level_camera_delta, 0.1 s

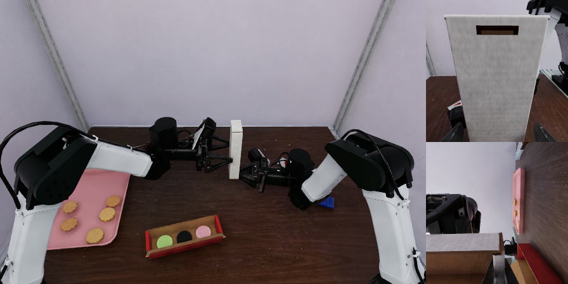R 73 549 511, -99 -2 12, -1 100 1, 8. L 44 462 512, 100 1 -2, -2 0 -100, 67. Camera 665, 0 64 77, 100 0 0

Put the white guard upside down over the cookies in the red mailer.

R500500500500500500492 L500499501501500500491
